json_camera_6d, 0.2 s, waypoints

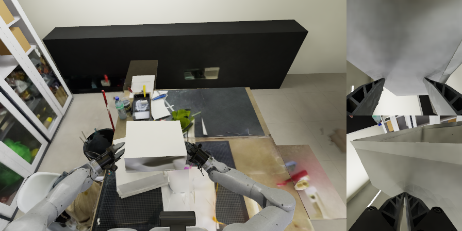R 60 149 1010, -76 -65 8, -46 44 -77, 0. L -259 157 956, 67 -53 52, -11 62 78, 60. Camera 1174, -3 -68 -74
{"right": {"position": [0.060, 0.149, 1.010], "rotation": [-0.463, 0.621, 0.632, -0.459, 0.442, -0.771], "gripper": 0.000}, "left": {"position": [-0.259, 0.157, 0.956], "rotation": [0.734, 0.579, -0.355, -0.113, 0.619, 0.777], "gripper": 0.060}}

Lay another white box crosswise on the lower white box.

{"right": {"position": [0.013, 0.146, 1.005], "rotation": [-0.438, 0.621, 0.650, -0.404, 0.511, -0.759], "gripper": 0.000}, "left": {"position": [-0.286, 0.170, 0.958], "rotation": [0.756, 0.556, -0.346, -0.073, 0.597, 0.799], "gripper": 0.059}}
